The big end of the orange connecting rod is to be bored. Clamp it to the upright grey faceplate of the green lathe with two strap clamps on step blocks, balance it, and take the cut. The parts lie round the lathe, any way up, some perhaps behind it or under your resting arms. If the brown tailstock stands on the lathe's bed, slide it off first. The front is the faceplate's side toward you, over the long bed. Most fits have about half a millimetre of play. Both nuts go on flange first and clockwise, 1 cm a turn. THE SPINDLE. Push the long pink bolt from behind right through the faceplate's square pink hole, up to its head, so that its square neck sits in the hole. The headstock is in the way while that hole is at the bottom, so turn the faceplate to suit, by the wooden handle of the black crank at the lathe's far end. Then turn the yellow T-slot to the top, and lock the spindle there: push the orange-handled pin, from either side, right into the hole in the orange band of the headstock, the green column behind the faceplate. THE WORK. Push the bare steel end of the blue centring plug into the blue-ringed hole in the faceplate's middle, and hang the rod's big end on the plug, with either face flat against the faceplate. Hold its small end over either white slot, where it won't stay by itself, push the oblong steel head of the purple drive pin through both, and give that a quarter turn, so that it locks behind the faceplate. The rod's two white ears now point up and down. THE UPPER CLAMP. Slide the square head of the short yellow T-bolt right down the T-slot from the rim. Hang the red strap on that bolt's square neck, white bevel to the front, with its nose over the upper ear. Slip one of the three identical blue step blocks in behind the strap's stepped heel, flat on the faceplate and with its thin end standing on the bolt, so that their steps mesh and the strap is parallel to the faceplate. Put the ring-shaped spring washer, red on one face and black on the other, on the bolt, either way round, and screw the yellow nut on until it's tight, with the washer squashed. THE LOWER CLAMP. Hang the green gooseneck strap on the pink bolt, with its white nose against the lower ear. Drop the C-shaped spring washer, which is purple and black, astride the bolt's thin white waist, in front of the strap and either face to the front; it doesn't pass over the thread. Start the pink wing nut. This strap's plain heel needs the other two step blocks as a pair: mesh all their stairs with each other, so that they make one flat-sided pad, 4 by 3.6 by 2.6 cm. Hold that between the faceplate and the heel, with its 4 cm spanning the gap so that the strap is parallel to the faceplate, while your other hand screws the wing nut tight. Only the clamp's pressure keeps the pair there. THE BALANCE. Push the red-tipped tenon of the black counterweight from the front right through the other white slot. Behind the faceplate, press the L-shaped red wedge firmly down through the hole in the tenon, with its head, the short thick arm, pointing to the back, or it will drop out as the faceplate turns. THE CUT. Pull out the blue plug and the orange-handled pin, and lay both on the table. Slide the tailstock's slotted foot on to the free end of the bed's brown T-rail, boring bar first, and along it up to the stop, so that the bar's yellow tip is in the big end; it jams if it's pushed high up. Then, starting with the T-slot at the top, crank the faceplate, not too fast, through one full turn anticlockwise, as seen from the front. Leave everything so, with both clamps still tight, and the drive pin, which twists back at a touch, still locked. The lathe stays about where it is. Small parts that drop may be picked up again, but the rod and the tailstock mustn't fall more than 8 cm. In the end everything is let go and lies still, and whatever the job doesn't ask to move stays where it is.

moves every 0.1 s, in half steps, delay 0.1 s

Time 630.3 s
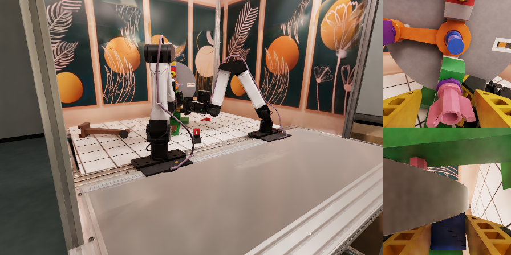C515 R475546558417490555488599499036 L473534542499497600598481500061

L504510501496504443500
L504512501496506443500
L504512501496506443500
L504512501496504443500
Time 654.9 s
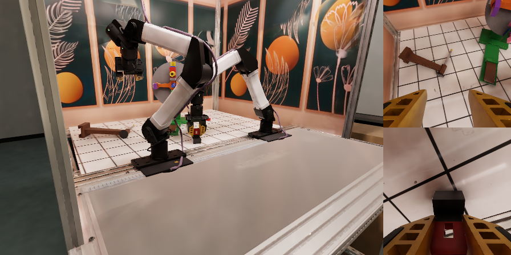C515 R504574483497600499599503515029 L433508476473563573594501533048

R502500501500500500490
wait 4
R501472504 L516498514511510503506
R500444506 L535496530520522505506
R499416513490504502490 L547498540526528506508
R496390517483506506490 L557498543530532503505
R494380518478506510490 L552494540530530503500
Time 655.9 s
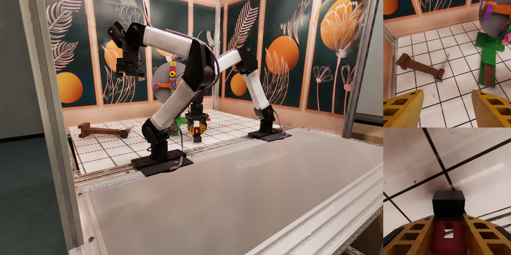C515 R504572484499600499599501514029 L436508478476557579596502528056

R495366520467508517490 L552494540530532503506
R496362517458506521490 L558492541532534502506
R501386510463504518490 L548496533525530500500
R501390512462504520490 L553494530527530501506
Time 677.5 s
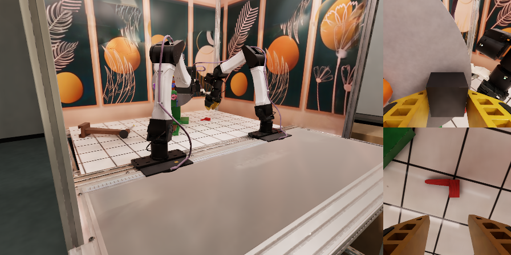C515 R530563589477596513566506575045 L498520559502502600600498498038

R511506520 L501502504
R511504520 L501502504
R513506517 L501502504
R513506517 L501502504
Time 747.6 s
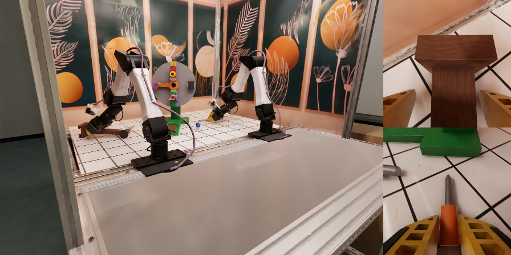C515 R526579584419558494494502600021 L373575506427568499502503600075

L495496512505504503500
L497496511505504503500
L496496509505504503500
L498498507
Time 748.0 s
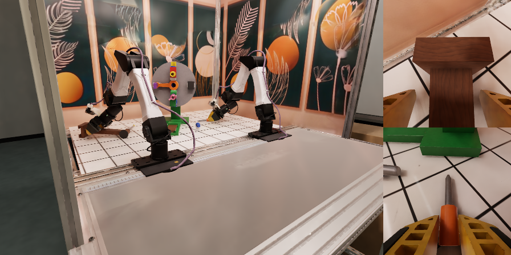C515 R526579584419558494494502600021 L372575506427568501503502600075

L499500504
hold
L501504498
L503504495
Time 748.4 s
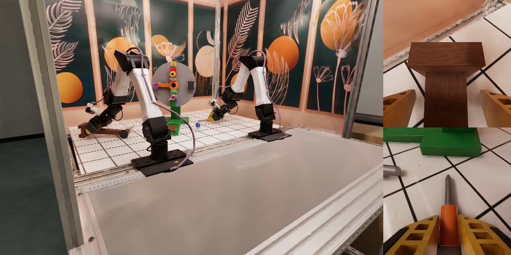C515 R526579584419558494494502600021 L372574508426567503504500600075

L503506495
L503506495
L503506495
L503506495
L503504497
L501502498
hold
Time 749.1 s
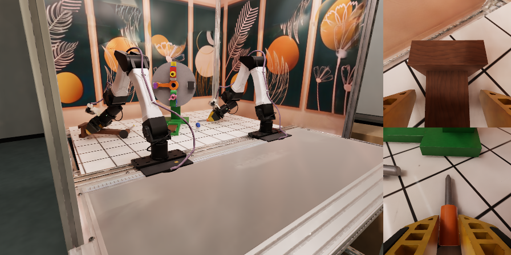C515 R526579584419558494494502600021 L372574507426567503504501600075

hold
L502500500500498498460
L502500500500498498460
L502500500500498498477
L502500500500500498490
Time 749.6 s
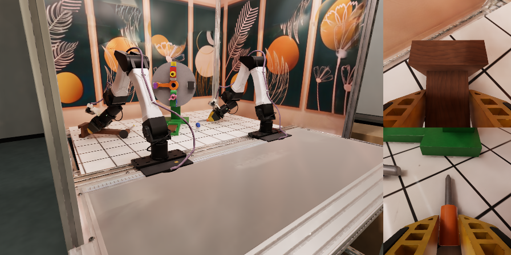C515 R527579584419558494494502600021 L372574507426567503504501600044

L502500500500500498490
L502500500500500498490
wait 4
L504490499498500484490
L506480499498500469490
L514472497497500457490
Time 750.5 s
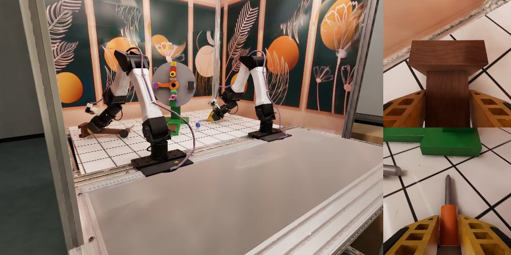C515 R527579584419558494494502600021 L372574507429570502504501600044

L521468495499500455490
L530466494500498452490
L537470493500500451490
L531482494499500463490
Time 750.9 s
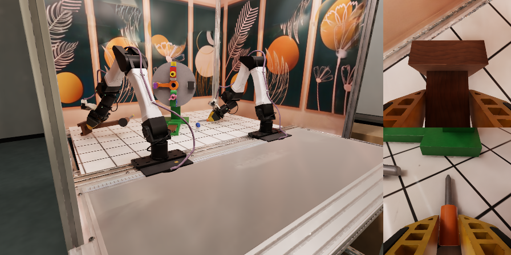C515 R527579584419558494494502600021 L373569507446584501504501600044

L523494494498500478490
L517502496499500488490
L506500500
L498492507
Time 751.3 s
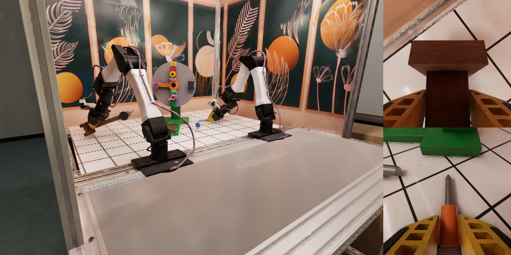C515 R527579584419558494494502600021 L377569505458591499505503600044

L492486508505498503490
L490486509505498505490
L490488509503498505490
L493492506
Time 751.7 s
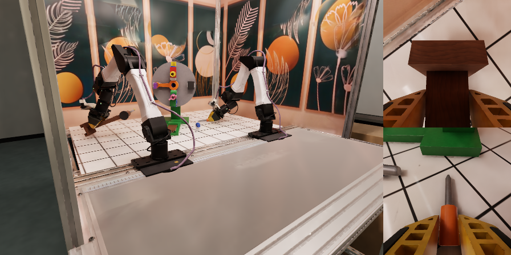C515 R527579584419558494494502600021 L377568506459591500504502600044

L495494503
L495494503
L495496503
L497496503
L496496501
L496498501
L496498501
L496498501
L496498501
L496498501
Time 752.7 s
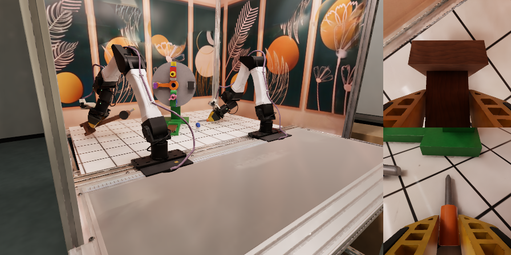C515 R527579584419558494494502600021 L377568506458591500503501600044

hold
hold
hold
hold
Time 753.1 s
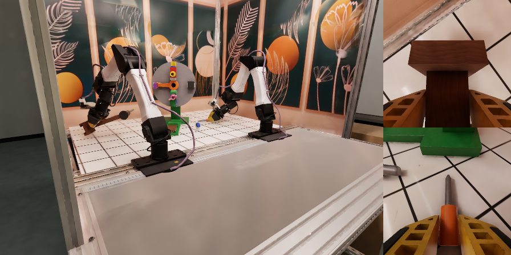C515 R527579584419558494494502600021 L376567506457590500503501600044

hold
R500500500500500500527 L526484489504500491490
R500500500500500500527 L548468479510498481490
R500500500500500500520 L556464477511498479490
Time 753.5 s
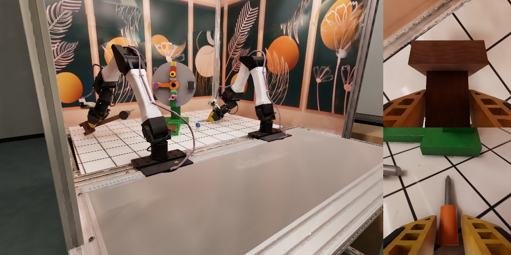C515 R527579584419558494494502600036 L377567506458591501503501600044

R504498501 L580458467513498472490
R508494500 L597456459514498467490
R513492501 L610462453513498462490
R514488498 L618470453512498458490
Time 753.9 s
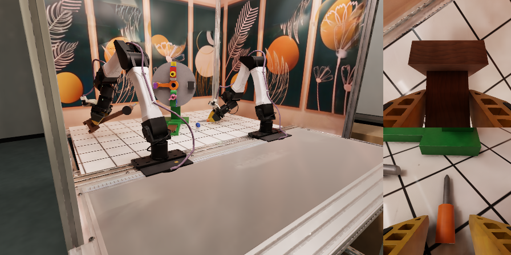C515 R527579584419558494494503600047 L384563504465593506502495600044

R514484498 L623476458512498458490
R512480497 L630480458511498456490
R508478498 L607484466507500463490
R506474499505496503500 L608484470507500463490
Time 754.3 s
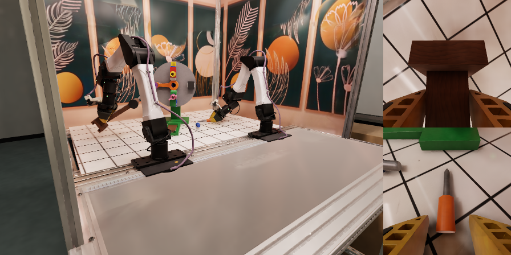C515 R530580584419559493495505600047 L396559499477597510499489599044

R508470500505496503500 L614486471507502461490
R509466502507496502500 L632486466508502457490
R507466504507496502500 L616486470505504462490
R505466505509496504500 L621486473504504460490
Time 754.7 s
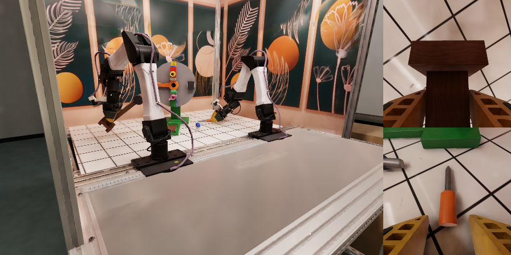C515 R531579583420559493495506600047 L406557496487598513497486599044

R504464507509496504500 L625490472504504458490
R506460509509498504500 L640492468502506452490
R504462507509498504500 L622492469500506459490
R501460506509496504500 L624490470499506457490
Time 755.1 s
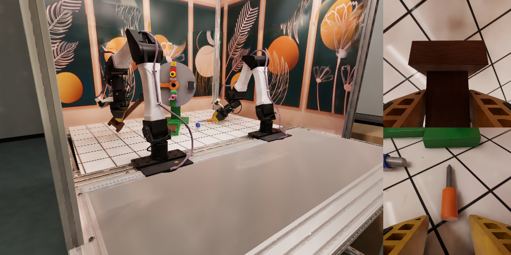C515 R533578583420559492495506600047 L417556495499599516497484599044

R501458504509496504500 L628494469497506455490
R502458501509496504500 L644496465495508450490
R501458504509496504500 L627494465495506456490
R495446487509494504506 L627494463494506452490
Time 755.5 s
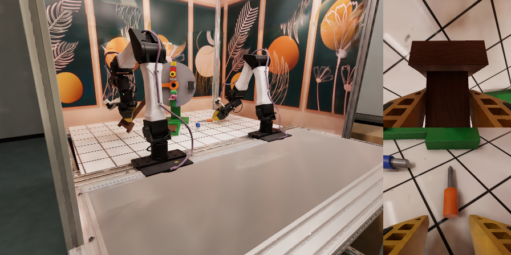C515 R534576583420560492495506600047 L428557494511598516499484599044

R488436470511490501506 L631494462491506451490
R483424457511488501500 L642496459490508445490
R474428439510486499506 L640496458488508445490
R467442420507486496506 L627494457487504448490
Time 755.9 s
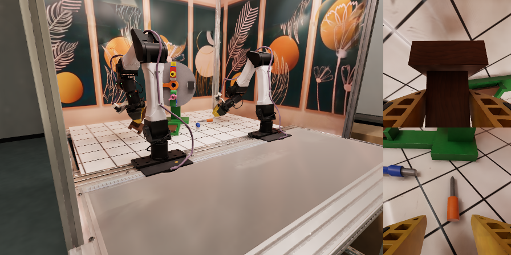C515 R533568581419559493492501600053 L440558493524596513502486599044

R466456409502488493500 L617492458487502450490
R479476433499494490500 L599488460489500455490
R480484439499498488507 L595488459487500458490
R475488436501498487507 L591488460487500458490
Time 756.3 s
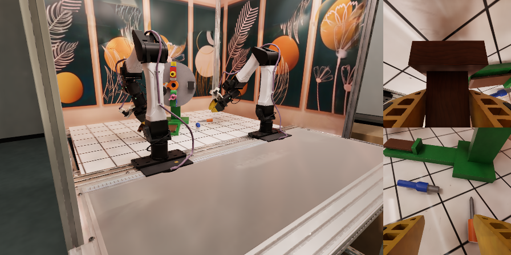C515 R527560569420558488483498599058 L449560492535593510503488599044

R469484419503496487500 L595490459485500456490
R476484440504498491500 L587488459485500458490
R476490446504502491506 L582488458483498459490
R472500445503504489506 L580488459483498459490
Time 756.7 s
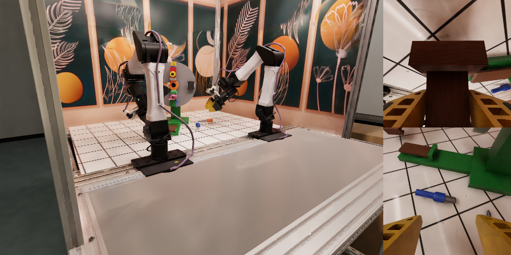C515 R522556558423561483478498597066 L455561491542590509504488599044

R461502429505500488500 L582492456481498457490
R467494451509502494500 L576490458481498459490
R464494464512506497500 L574490458482498461490
R456498464512506497500 L574492458479498460490
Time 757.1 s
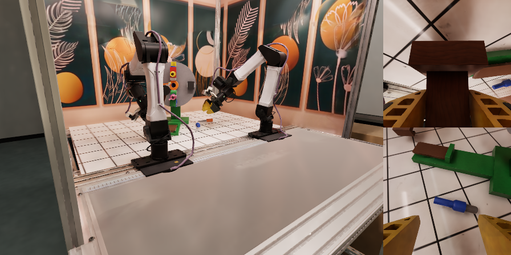C515 R517558546427565478473502596069 L458561491546588509504488599044

R445502448512504497500 L575494456479498460490
R454498464511504501500 L570492457480496462490
R456506472511508501500 L568494460478496462490
R451514469509508502500 L569494462480496462490
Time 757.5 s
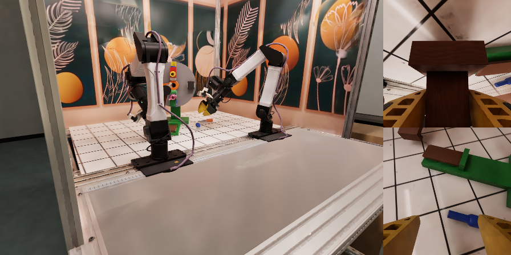C515 R511559537430568476469502595069 L461562490549587508504489599044

R442524453508506500500 L571496461479496460490
R452520465507506502500 L567494462480496462490
R453520469507508502500 L564494467480496462490
R450520467507508504500 L564494469482496463490
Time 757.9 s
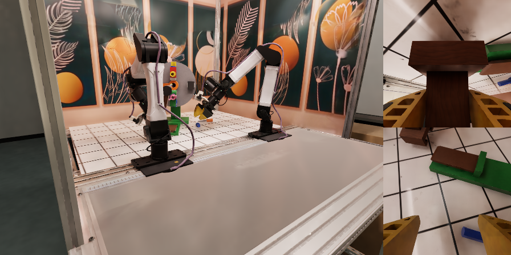C515 R506563528433570474467503594069 L463563489553584505504491600044

R444524450507506504500 L567496471482496461490
R453514462508506506500 L562494470483496465490
R453510471507508511500 L558494477483494465490
R454508475507510511500 L557494479485494467490
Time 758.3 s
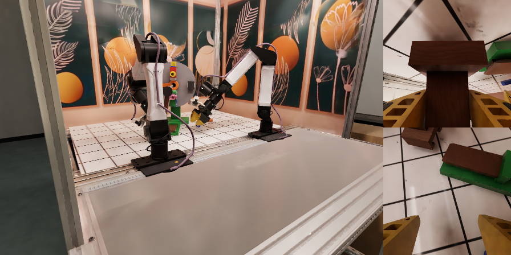C515 R501568519436572472465505593069 L466564489557582503504494600044

R455512468507508511500 L555494482485494467490
R462508475506508509500 L555492480485494467490
R467496492507508511500 L552488485486494469490
R473488507507510513500 L549486491486494470490
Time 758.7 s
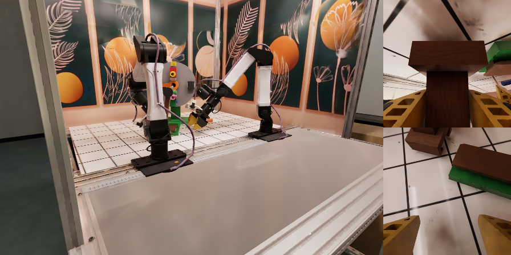C515 R498572513437572472464506593069 L467566490559581503503494600044

R476486510507508513500 L547484498486496470490
R477486508507508513500 L544482503487494472490
R479488507509506510500 L541478506489494474490
R481488507509506510500 L539474507489494474490
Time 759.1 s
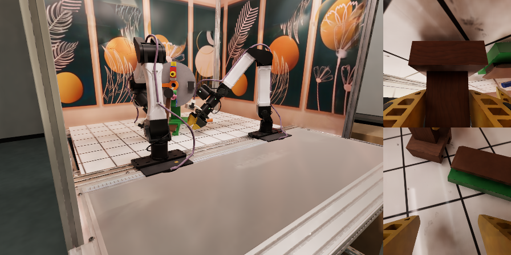C515 R497572513436572473466505594069 L468567492560580501503496600044

R485492504506506509500 L540476504489494474490
R488494503504504507500 L540476502489494474490
R495498503 L540476496489494474490
L539476492489496474490
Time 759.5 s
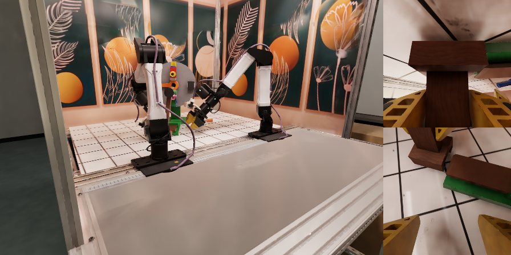C515 R494570514432569476468500595069 L468567495560580502503496600044

R504506499 L538478488489496474490
R504504499 L540478486489496474490
R502502500 L541478483489496474490
R501502498 L541478483489496474490
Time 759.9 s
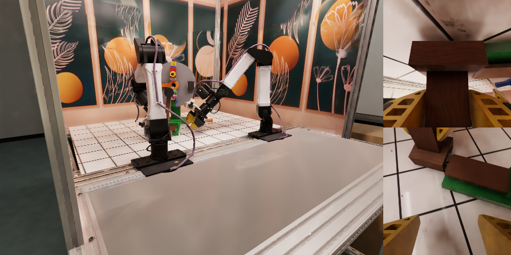C515 R494570514432569477468500595069 L468567496560580502503496600044

L541478483489496474490
L537478482488496476490
L532480481488496478490
L524484479487496483490
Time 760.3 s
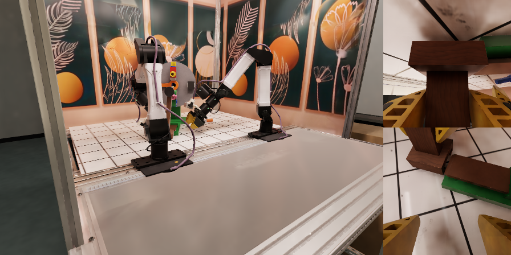C515 R494570514432569477468500595069 L471566497564577502502496600044

L518488483491498488490
L511492487492498492490
L506496490495500497490
L502500493
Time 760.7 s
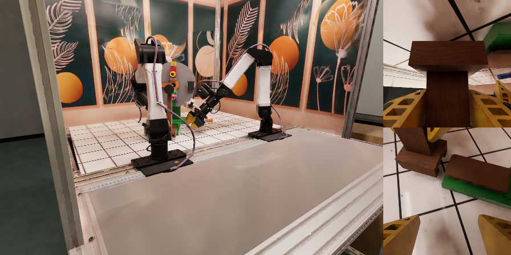C515 R494570514432569477468500595069 L473564495569573500501499600044

L499502496
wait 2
L497504503500502498490
L496508509499504496490
L496506516
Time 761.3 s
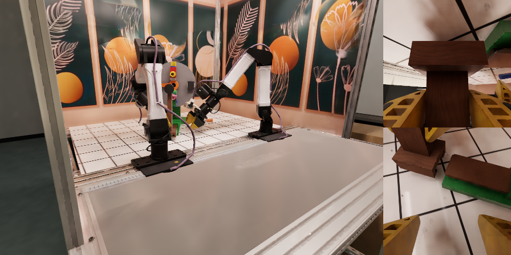C515 R494570514432569477468500595069 L474564494569572499500501600044

L496500524
L495492522508502500490
L498492515508502500490
L498494509506502499490
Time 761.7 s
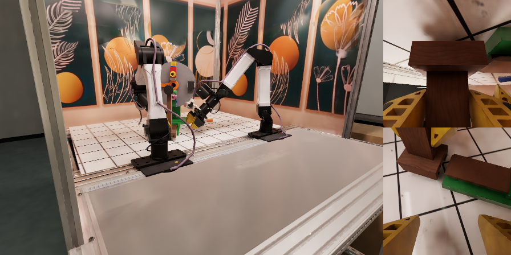C515 R494570514432569477468500595069 L473565496570571497501503600044

L498494509506502499490
L498494509506502499490
L498494509506502500490
L498496507506502500490
L497498505
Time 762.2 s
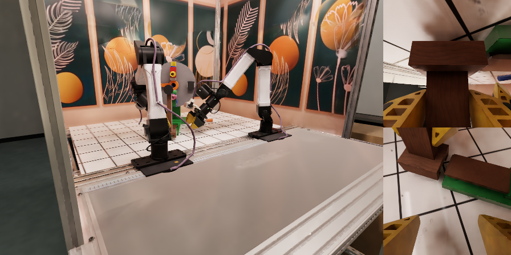C515 R494570514432569477468500595069 L473565496571571498501502600044

L497498505
L497498505
hold
hold
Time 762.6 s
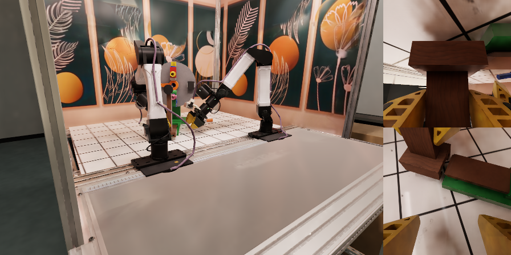C515 R494570514432569477468500595069 L473565497570571499502500600044

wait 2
L499498504
L498496509502502500490
L498496509
L500498506
hold
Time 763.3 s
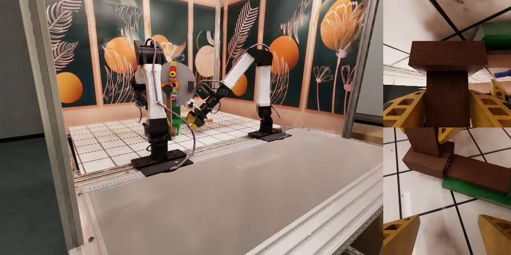C515 R494570514432569477468500595069 L473564498570571499502499600044

hold
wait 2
L504500501498500499490
L505502503496498499490
L506500507
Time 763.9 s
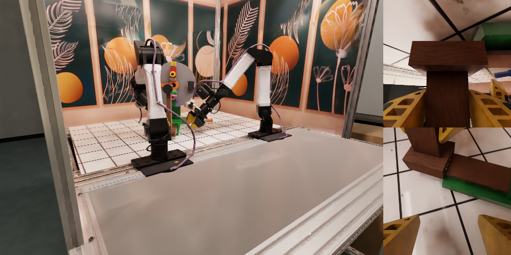C515 R495570514432569477468500595069 L473564499571571499502499600044

L504500509
L503500514
L502500516
L502500514
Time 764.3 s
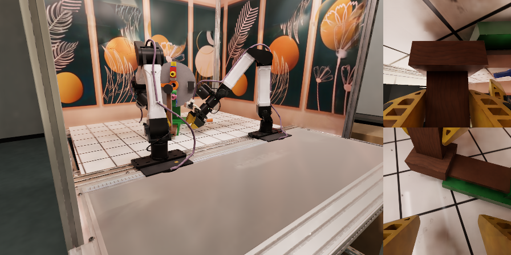C515 R495570514432570477468500595069 L473564500571571498503499600044

L502500514
L502500516
L502500516
L503500518
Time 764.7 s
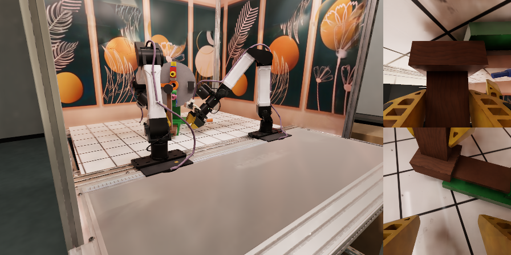C515 R495570514432569477468500595069 L473564502571570498503499600044

L503500518
L501500520
L501500520
L501500520
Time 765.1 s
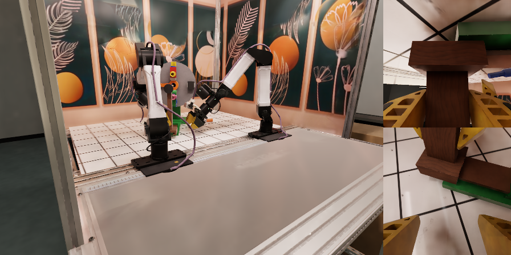C515 R495570514432569477468500595069 L473564505571570498503499600044

L501500520
L502500516
L501500510
L501500506
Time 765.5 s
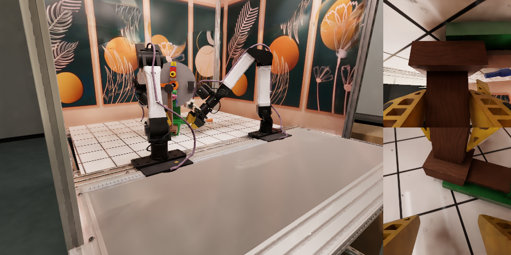C515 R495570514432569477468500595069 L473564508571570498503500600044

hold
hold
hold
L500502508
